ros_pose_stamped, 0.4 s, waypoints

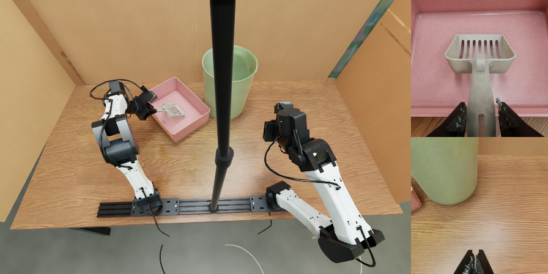R 222 -211 310, 82 0 -57, 0 -100 -1, 0. L 430 279 149, 45 -54 -71, -79 -61 -4, 21. Camera -189 48 909, 51 -2 -86, -3 -100 0
right_pose: {position: {x: 0.2223, y: -0.2108, z: 0.3098}, orientation: {x: -0.887, y: 0.003, z: -0.462, w: 0.003}}
right_gripper: {position: 0.0000}
left_pose: {position: {x: 0.4297, y: 0.2794, z: 0.1491}, orientation: {x: 0.825, y: -0.416, z: 0.351, w: 0.152}}
left_gripper: {position: 0.0212}

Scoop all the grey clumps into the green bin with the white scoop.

right_pose: {position: {x: 0.2235, y: -0.2100, z: 0.3083}, orientation: {x: -0.889, y: 0.001, z: -0.458, w: 0.002}}
right_gripper: {position: 0.0003}
left_pose: {position: {x: 0.4192, y: 0.2807, z: 0.1278}, orientation: {x: 0.820, y: -0.405, z: 0.362, w: 0.180}}
left_gripper: {position: 0.0000}
